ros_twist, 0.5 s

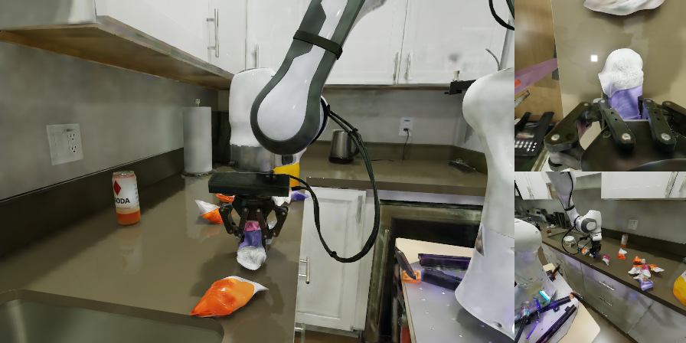R 435 34 25, -2 -1 -100, 97 22 -2, 40. Camera 237 527 307, 36 -91 -22, -93 -37 2

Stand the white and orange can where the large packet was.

twist: {linear: {x: 0.000, y: -0.001, z: 0.000}, angular: {x: 0.00, y: 0.00, z: -0.01}}
gripper: {position: 0.072}
